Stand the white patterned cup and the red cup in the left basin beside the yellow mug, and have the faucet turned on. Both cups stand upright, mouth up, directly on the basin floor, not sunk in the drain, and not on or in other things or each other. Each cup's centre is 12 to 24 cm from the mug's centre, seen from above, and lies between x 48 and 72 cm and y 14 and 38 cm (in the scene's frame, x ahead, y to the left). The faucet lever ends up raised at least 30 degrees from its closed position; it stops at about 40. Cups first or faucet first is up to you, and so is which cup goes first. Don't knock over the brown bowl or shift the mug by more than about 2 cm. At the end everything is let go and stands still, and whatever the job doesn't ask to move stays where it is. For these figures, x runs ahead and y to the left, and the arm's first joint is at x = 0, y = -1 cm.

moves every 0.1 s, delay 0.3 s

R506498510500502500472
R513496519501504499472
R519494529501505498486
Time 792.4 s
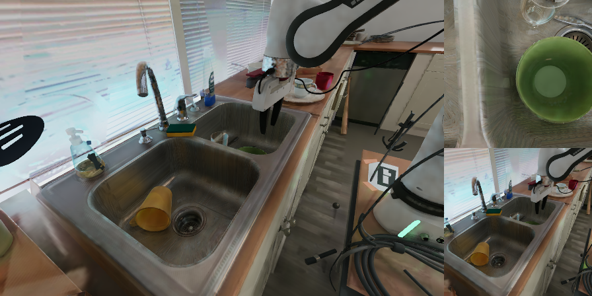C535 R533580386495600501561502579068e627466327

R519493528501505498500
R519493529501505499500
R519494529501505499500
R519493529501505499500
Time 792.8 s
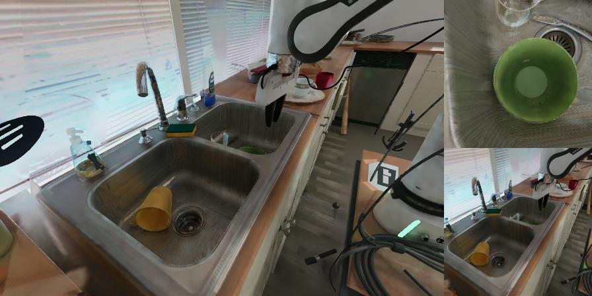C535 R538579395497600502566501575041e628466327

R519493529501505498500
R519494530501505498500
R519495530500505498500
R518494529500505498500
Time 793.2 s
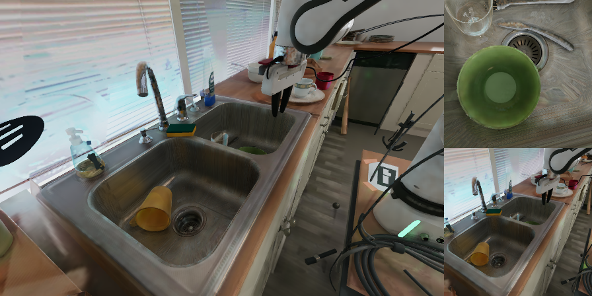C535 R547576407498600504572499570041e628466328

R518494529501505498500
R518494529501505498500
R519495530500505499500
R519494530500505499500
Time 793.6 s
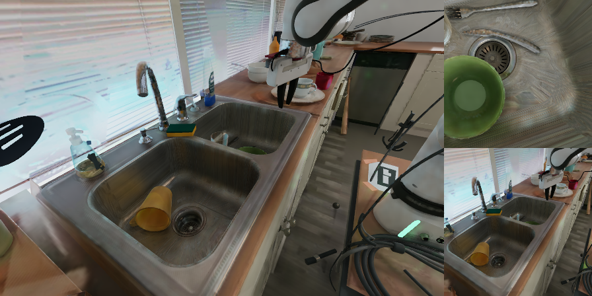C535 R555574419501600504577496564041e626466331

R519494530501505498500
R519494529501505498500
R518494529500506498500
R519494530500506498500
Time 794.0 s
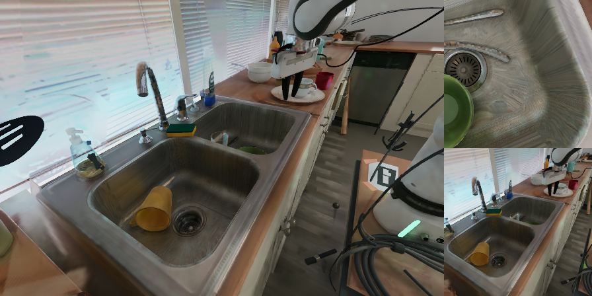C535 R563571431503600505582494557041e625466335

R518494530500505498500
R518494529500505498500
R519494529500505498500
R519493530501505498500
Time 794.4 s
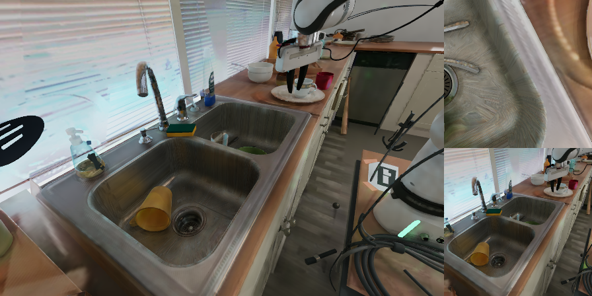C535 R571569444506600505586492550041e622466340

R519493530500505498500
R519494530500506498500
R518494530500506498500
R518494528500505498500
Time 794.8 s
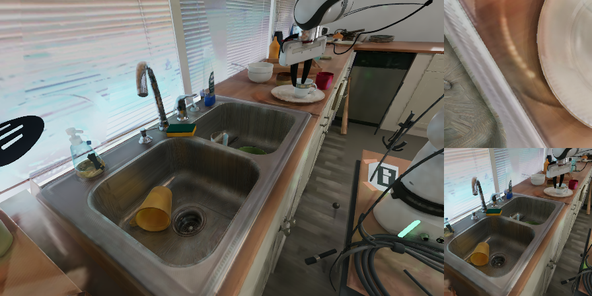C535 R580567456509599506590490543041e620467347

R515494523500504498500
R512495519500503499500
R510497515500502499500
R509498513500502499500
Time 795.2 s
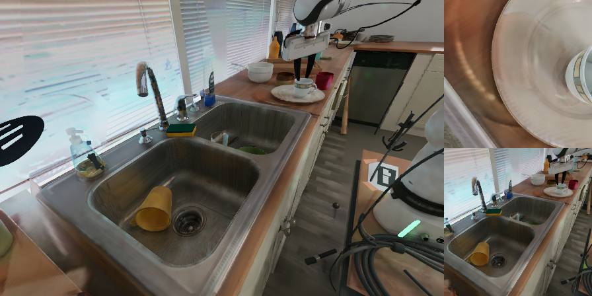C535 R587564467512599505593487536041e618469354

R505498508
R504498506500501500500
R504498506
R505498508500502500500
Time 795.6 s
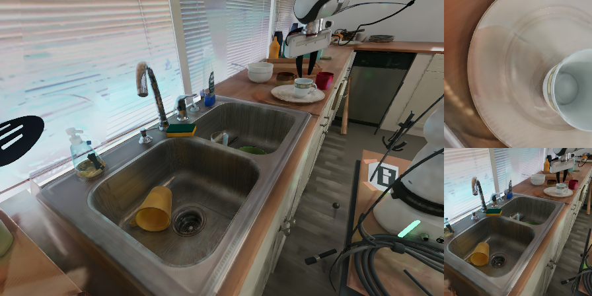C535 R591563473513599505594486532041e617470359

R504499507
R504498506
R505498506500501499500
R503499505
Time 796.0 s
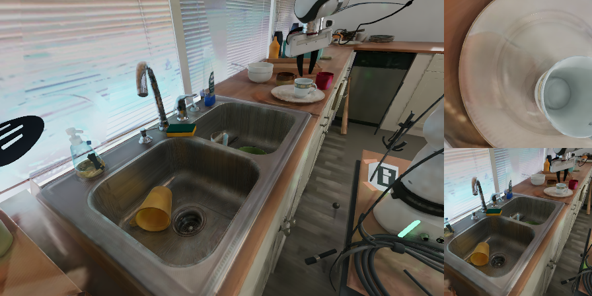C535 R593563476514599505594486531041e617471360

R501500503
hold
hold
hold
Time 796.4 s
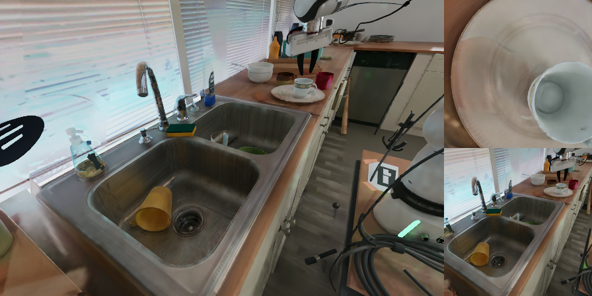C535 R594562478514599504594485530041e616472362

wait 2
R497506506
R493512512
R490523519
R489529520
R491530519
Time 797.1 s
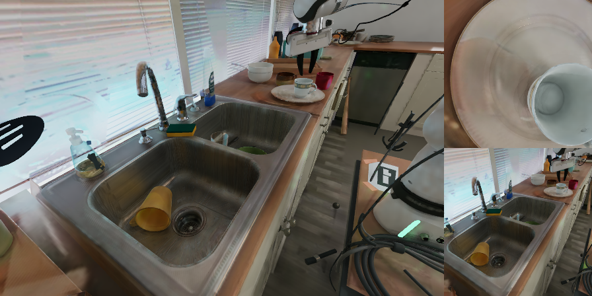C535 R594563479515599504594485530041e616472363

R495525512
R499521506
R502514502
R501510502
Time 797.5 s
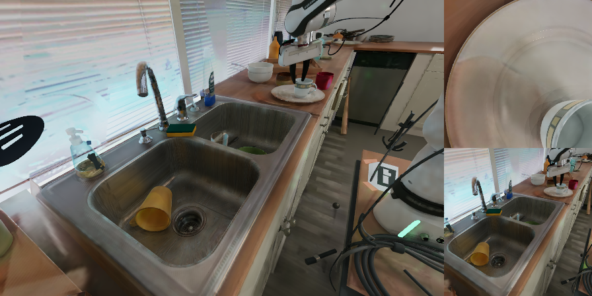C535 R590575486515599504594484530041e612477372

R500505502500500501460
R499502501500500501460
R500500501500500501476
R499501500500500500495
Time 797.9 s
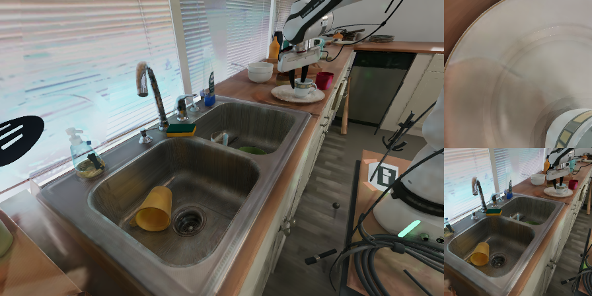C535 R591580487515599504594485529033e611478374

R499501500500500500495
R499501500500500500495
R500492500
R500483500
R496470494
R492466487
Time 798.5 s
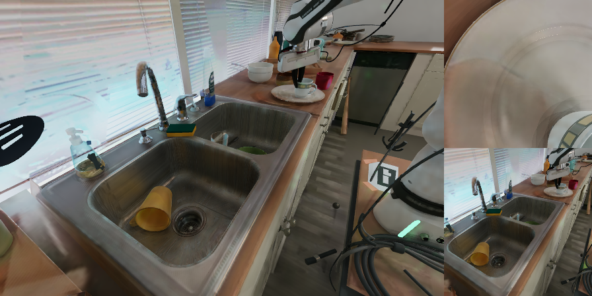C535 R591581487515599504594485529006e611478374

R494480490
R499496497
R503505502
R500501502
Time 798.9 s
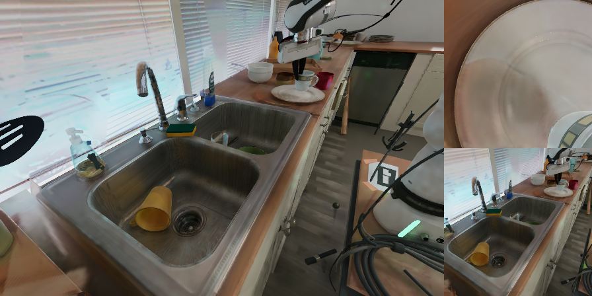C535 R589569484514599504594485529006e612476370

R500497501
R500498500
hold
hold
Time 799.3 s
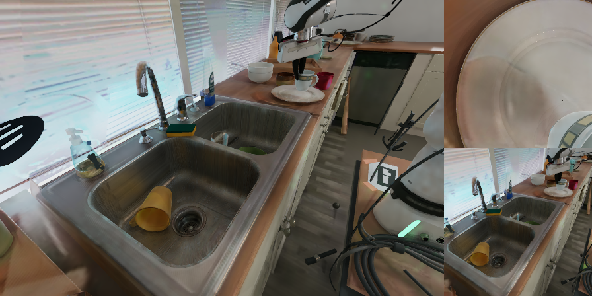C535 R589570484514599504595485529006e612476370

R495499493500498500495
R490499485500497500495
R483500476500496500495
R480500472500496500495
R480501471501495500495
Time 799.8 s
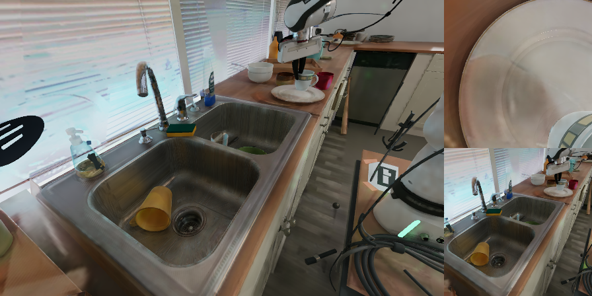C535 R588570483514599504594485531006e612475369

R480500472501495500495
R481500472501496501495
R481500473500496501495
R481501472500495500495
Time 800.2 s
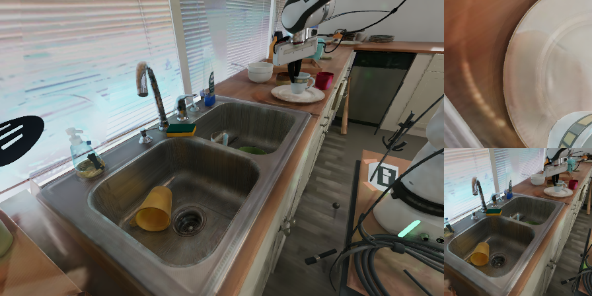C535 R579570471514599505591485538006e613472361

R480501472500495500495
R480500472501496500495
R481500472501496500495
R481500472501495500495
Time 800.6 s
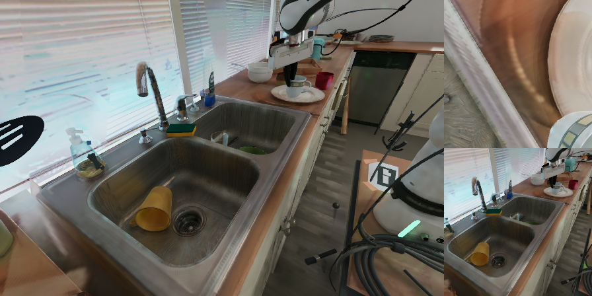C535 R570570459513599505588486544006e615469354

R480501472500495500495
R480500472500496500495
R480500472500496500495
R480500472500495501495
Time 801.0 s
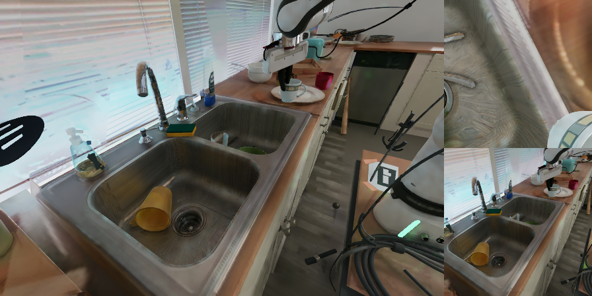C535 R561570447513599507585485551006e616468348

R481500472500495501495
R481500472501496501495
R480500472501496500495
R479501471500495500495
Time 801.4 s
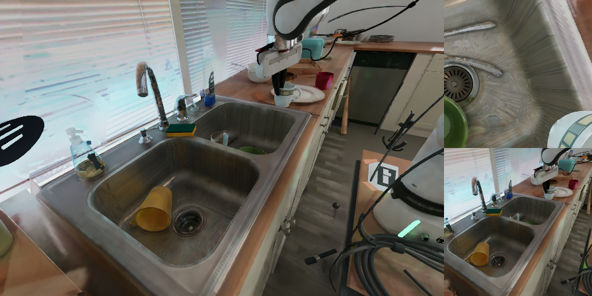C535 R552570435513599508581485557006e617467343

R480500473500495500495
R481500472500496500495
R480499471500496500495
R480500471500496501495
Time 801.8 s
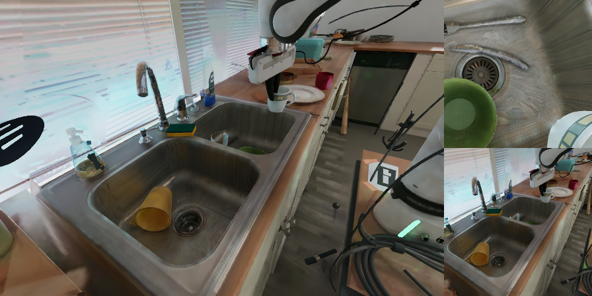C535 R543571424512599509576485563006e618466339

R480500472500496501495
R481500472500495500495
R479500472500495500495
R479500472499496500495
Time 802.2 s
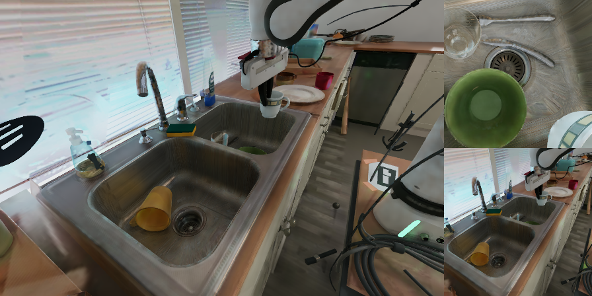C535 R535571412511599510572485568006e618466337

R480500472499496500495
R479501472500496500495
R479501472500496500495
R479501473500495500495
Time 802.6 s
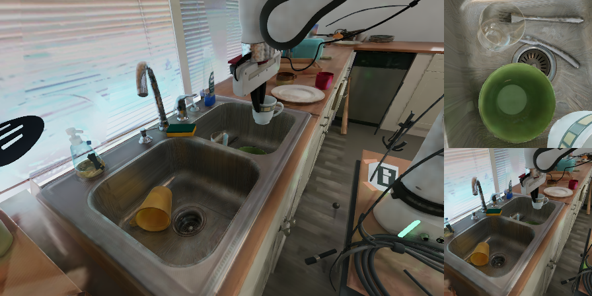C535 R526571399510599511566485574006e617466335

R479500474499495500495
R478500473499496500495
R478500472500496500495
R479500472500496500495
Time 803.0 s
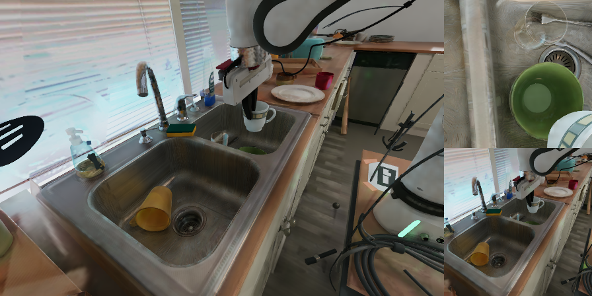C535 R517571388510599512560485578006e615466335

R480500473500496500495
R479500473500495500495
R478501473500495500495
R478501472500496500495
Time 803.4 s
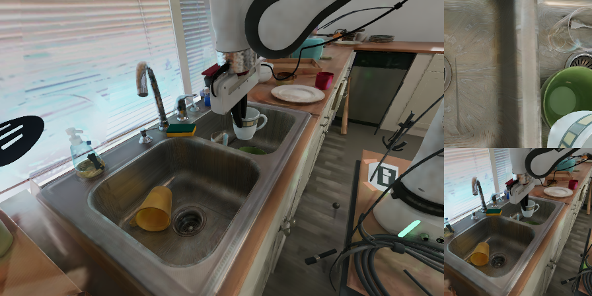C535 R508571375509599512555485582006e612467335

R479501473500496500495
R479502473500495500495
R479503473500495500495
R480509475500496499495
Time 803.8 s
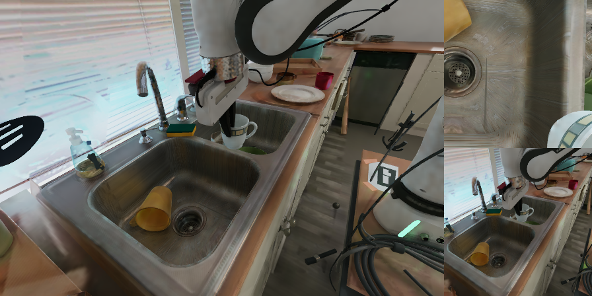C535 R499572364507599513548485586006e607468336

R481516477500497499495
R481520478500497500495
R486525485
R492530490500498500495
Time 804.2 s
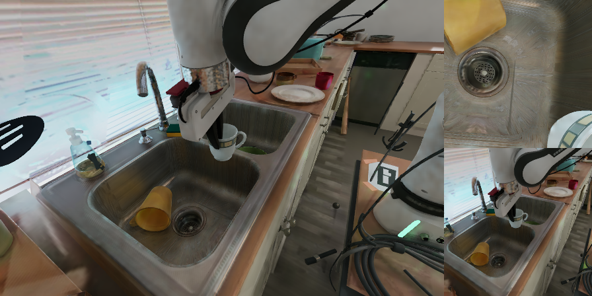C535 R491574352507599513542485590006e601470338

R494535494
R494535496
R497534499
R499534502
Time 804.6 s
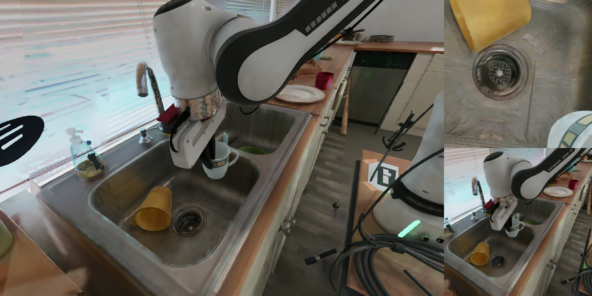C535 R487586346507599513538485591006e593473341

R499535501
R498535500
R498534500
R499534501
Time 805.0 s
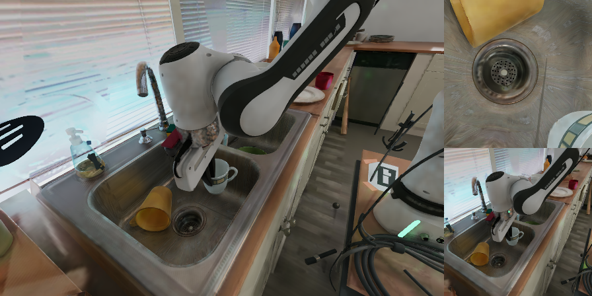C535 R486601346507599513538485591006e586477345

R499531501
R499526501
R498520500
R498511500
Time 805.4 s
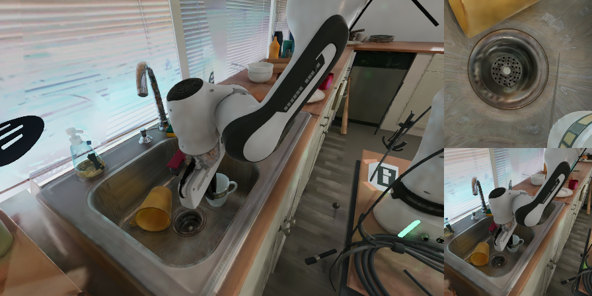C535 R486615346507599513538485591006e579482348

R498510500
R499509500
R499511500
R498509500
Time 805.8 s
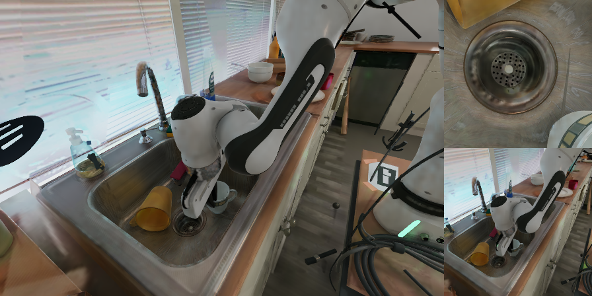C535 R486623346507599513538485591006e575486349

R498507501
R498505500
R499506500
R499506500
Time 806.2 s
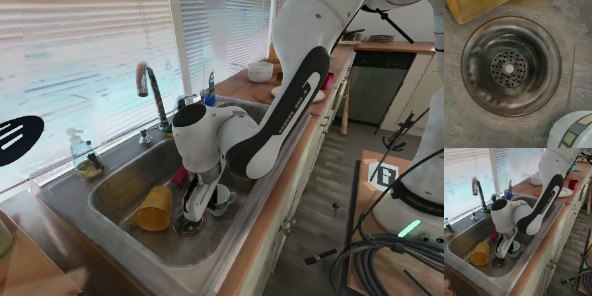C535 R486627346507599513538485591006e573487350

R499507500
R498504499
R499502499
R499502500
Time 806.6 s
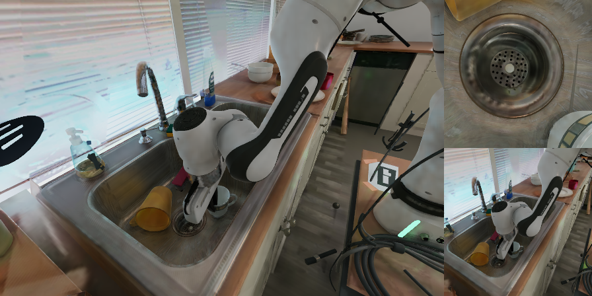C535 R486629346507599513538485591006e572488350

R499502500
R499502500
R499502500
R499502500
R500502500
R500502500
R500502500
R500502500500500500529
R500502500500500500529
R500501499500500500519
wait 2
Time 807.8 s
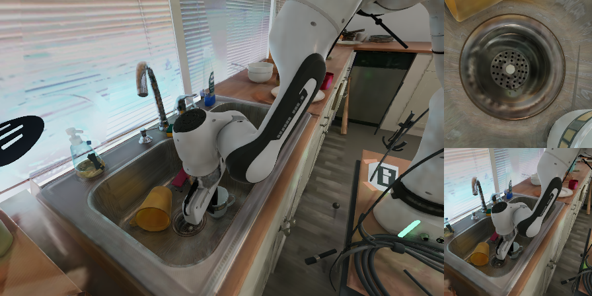C535 R486629346507599513538485591022e571489350

hold
hold
R500482499
R499466496
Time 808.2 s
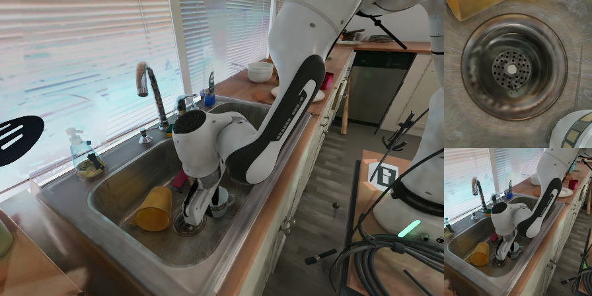C535 R486630346506599514538485591033e572488350

R500448497499500500507
R502444500497500501507
R504444507496499501500
R506445510496499501500
R514450516496500500500
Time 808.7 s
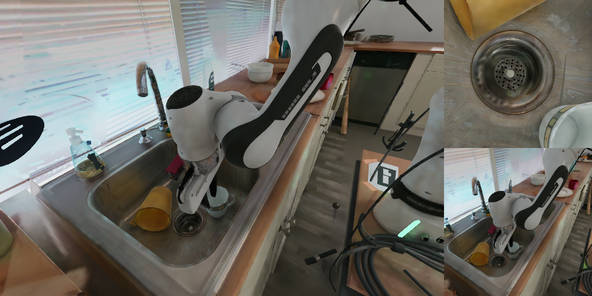C535 R485614345506599513539486591038e579482347

R522455523496500500500
R526473528
R525488524499501501500
R524497521
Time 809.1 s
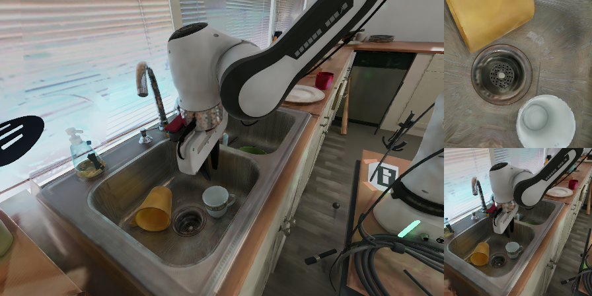C535 R489591351504600509539491592040e593473343

R516496516
R517495517
R520498519
R526498526499501500500
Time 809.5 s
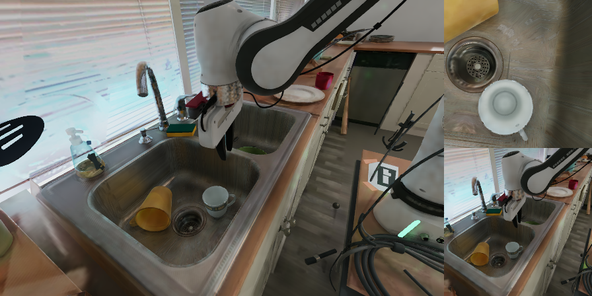C535 R499585361504600507540492591040e604469339

R517497518
R516498515
R519498519
R526497528
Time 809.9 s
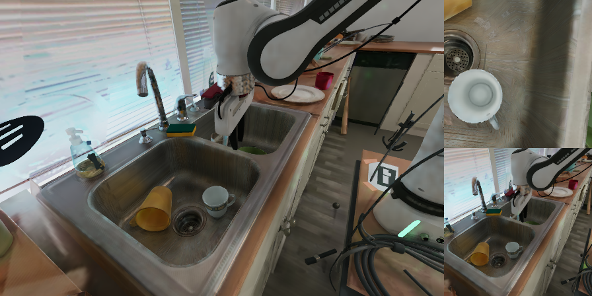C535 R508583370504600507541492591040e610467336

R517497518499500501500
R516498515
R519498519500501501500
R526497527
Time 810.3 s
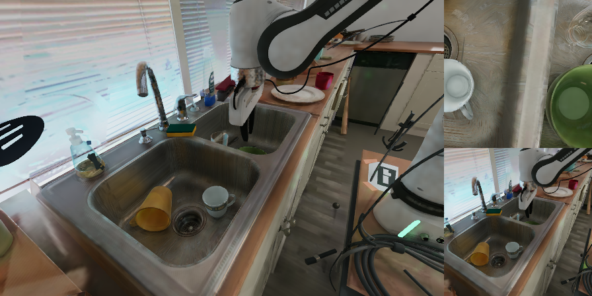C535 R516582379504600507541492591040e615467334

R517498517
R516499515
R519498520499500500500
R526497528
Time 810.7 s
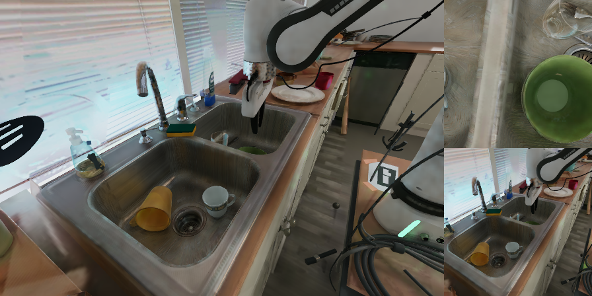C535 R525581388503600506543493590040e619466333

R517497518
R516498515500500500500
R520497519
R527496528500501500500
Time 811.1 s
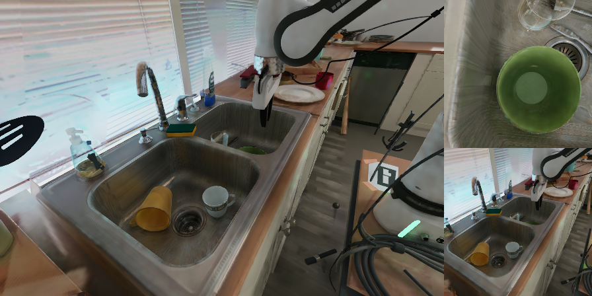C535 R533580397503600506543493590040e621466332

R518498519
R516498516
R520498519
R527496527500501500500
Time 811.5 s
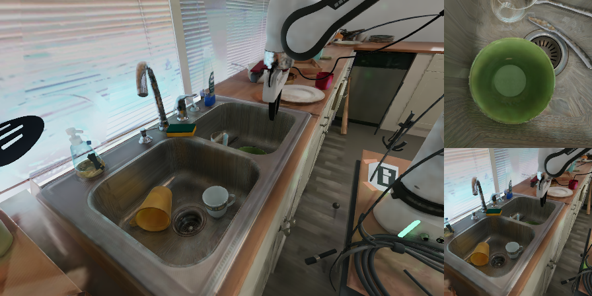C535 R542579405503600506544494589040e624466331

R518498518
R515498516
R519497521
R527496528499501500500
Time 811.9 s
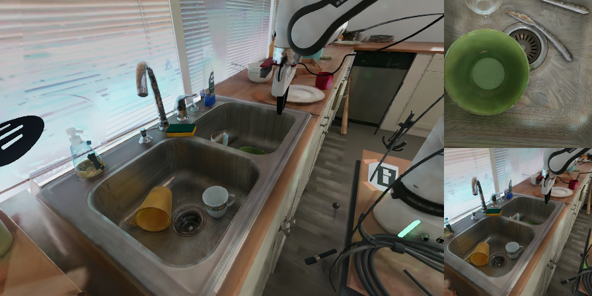C535 R551578414503600505545494589040e625466332

R518498519
R514499517
R518499521
R526497529
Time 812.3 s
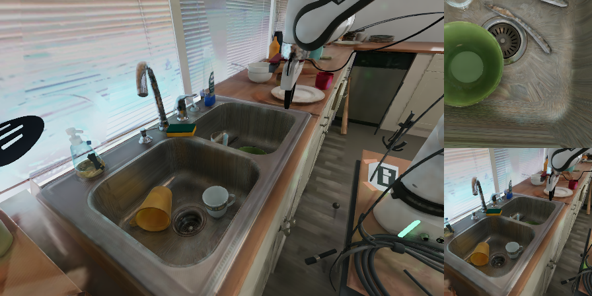C535 R560576422503600505546494589040e626466333

R518498520500500500500
R514498517
R519498521500501500500
R526497528
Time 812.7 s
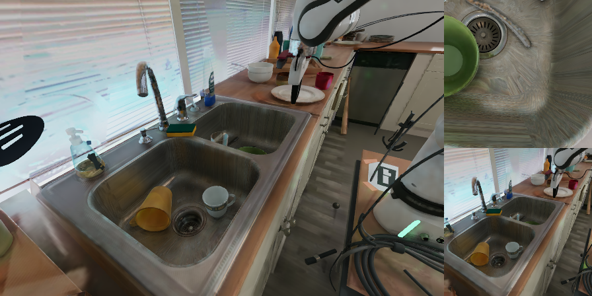C535 R568575431503600505546494588040e626466335

R518499520
R514499517
R518498521
R527497528499501500500
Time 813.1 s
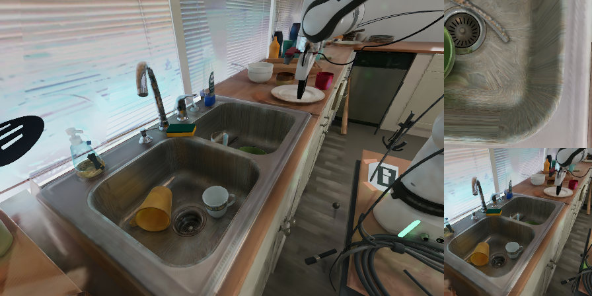C535 R577574440503600505548494588040e626466338

R517499520
R514498518
R518498521
R527497527
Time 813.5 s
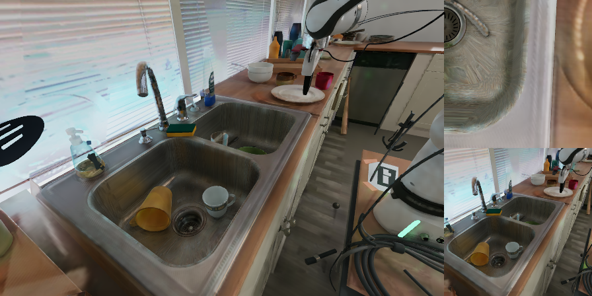C535 R586573448503600504549495587040e625466342

R517499520
R513498518499501500500
R518497521
R526497528
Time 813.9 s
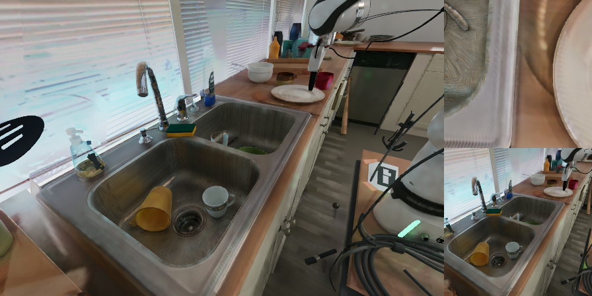C535 R594572457503600504549495587040e624467346

R517499519
R513499518
R518498521500501501500
R527497528
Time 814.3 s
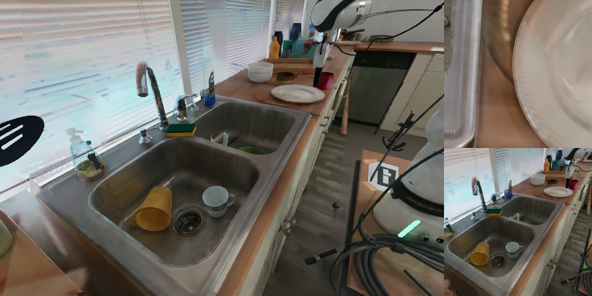C535 R603571465503600504550495587040e622468352

R518499520
R513498518
R517498521
R526498528499501500500
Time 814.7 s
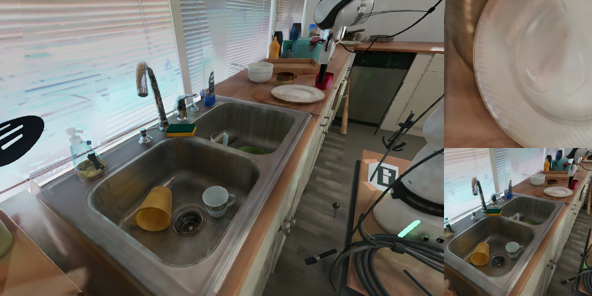C535 R612570474503600504551495586040e621470358

R518499520
R514498519
R518497521
R527497528
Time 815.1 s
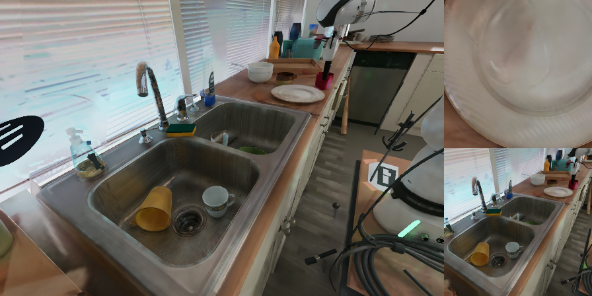C535 R620569483503600503552496585040e620473365

R517499520499501501500
R514498519
R518497522
R527498528
